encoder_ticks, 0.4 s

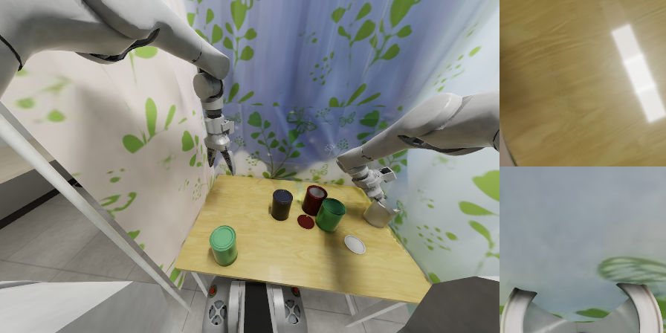R joints 29 -30 -164 -70 -152 43 -49, 354 -639 137, -8 -73 -68, -99 11 0, 113. L joints -56 2 154 -59 -133 70 -22, 417 149 304, 0 0 -100, -50 -87 0, 119. Base. Camera -114 26 696, 81 -1 -58, -1 -100 0
2381,1703,187,1246,314,2541,1490,113,1416,2074,3798,1377,539,2844,1794,119,0,0,2048

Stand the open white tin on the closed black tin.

2381,1702,187,1245,315,2544,1492,74,1416,2074,3798,1377,539,2844,1794,119,0,0,2048
